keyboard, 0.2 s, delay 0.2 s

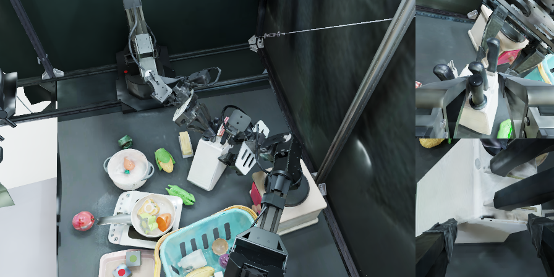R 48 907 546, -66 66 36, 48 0 88, 47. L 9 872 588, 76 51 -40, -13 -49 -86, 31. Camera 1034, 0 84 54, 100 0 0

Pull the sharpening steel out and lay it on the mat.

R> a1 x1 L> a2 r1 w4 q1 x1
